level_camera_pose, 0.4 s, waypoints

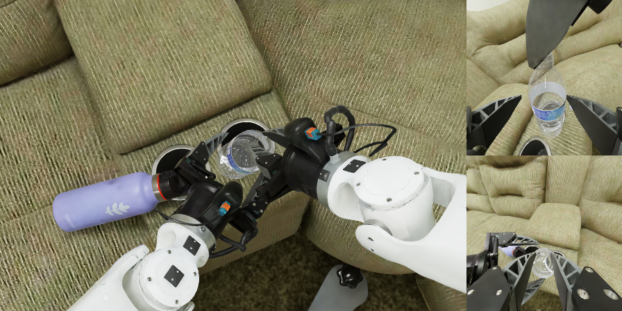R 44 808 298, -57 61 55, 73 8 67, 27. L 13 871 300, 46 37 81, 72 39 -58, 80. Camera 1039, 0 94 33, 100 0 0
R511702325443561555573508567027 L503718325546537581572539442080

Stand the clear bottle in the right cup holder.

R506704346477584548590501543000 L482721311529570565553545428081
